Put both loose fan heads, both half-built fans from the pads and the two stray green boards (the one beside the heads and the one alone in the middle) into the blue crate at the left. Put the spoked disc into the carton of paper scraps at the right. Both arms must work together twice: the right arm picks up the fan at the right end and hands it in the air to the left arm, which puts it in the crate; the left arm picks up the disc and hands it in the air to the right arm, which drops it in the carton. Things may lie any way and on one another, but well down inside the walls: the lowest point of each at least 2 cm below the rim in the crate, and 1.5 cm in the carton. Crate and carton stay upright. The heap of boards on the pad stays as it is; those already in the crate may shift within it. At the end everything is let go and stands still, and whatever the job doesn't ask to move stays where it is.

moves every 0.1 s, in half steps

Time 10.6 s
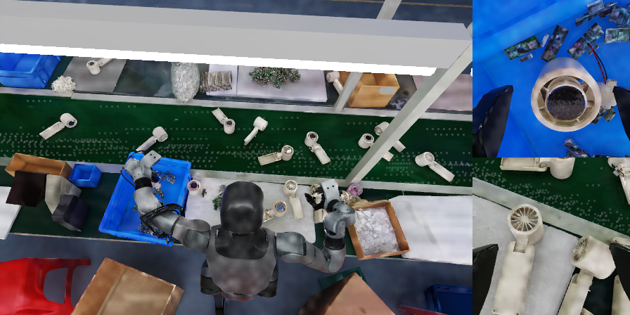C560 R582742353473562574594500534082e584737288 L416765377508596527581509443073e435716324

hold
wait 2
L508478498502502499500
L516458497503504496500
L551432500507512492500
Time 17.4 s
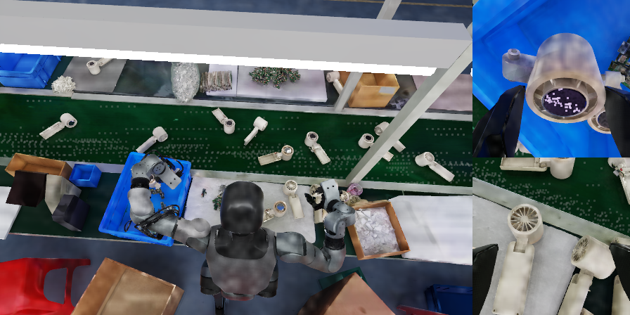C560 R582742353473562574594500534082e584737288 L437756371507598520433520428055e433705318

L486578498493508499490e503536525
L490558498497506499490e502532514
L496518506504502498520
L500494513508500498520
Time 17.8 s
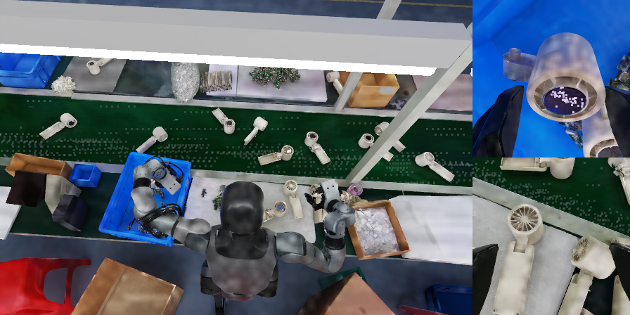C560 R582742353473562574594500534082e584737288 L436766370508598517430518431064e434710321

L497494504504498498516
hold
L496500497
L496500497
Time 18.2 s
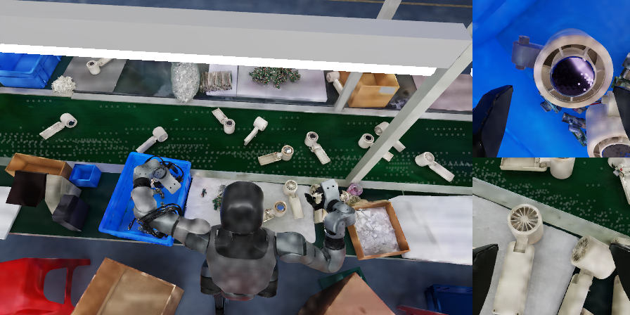C560 R582742353473562574594500534082e584737288 L436765371509598518430519431073e434710321

L496500497
L496500497
L496500497
L496500497
L496500497
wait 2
L500476496500494500500
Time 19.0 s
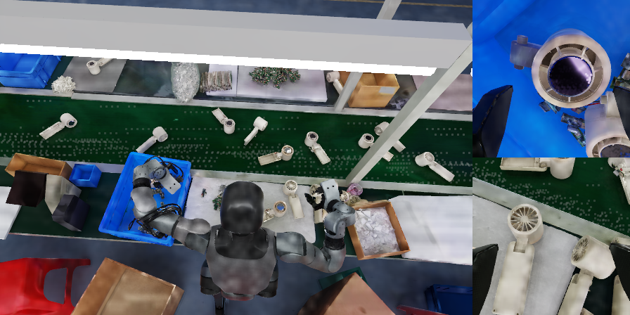C560 R582742353473562574594500534082e584737288 L436765370509598518430519431073e434709321

L502454495500492500500
L529424495502486495500
L552410497505480491500
L582410491507476481482
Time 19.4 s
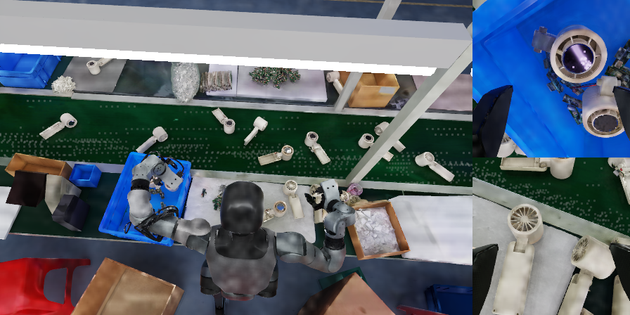C560 R582742353473562574594500534082e584737288 L440751369508597521438522425069e433704316

L607418486505478473482
L628448476500482467491
L638470469494486465500
L615518467479482479500
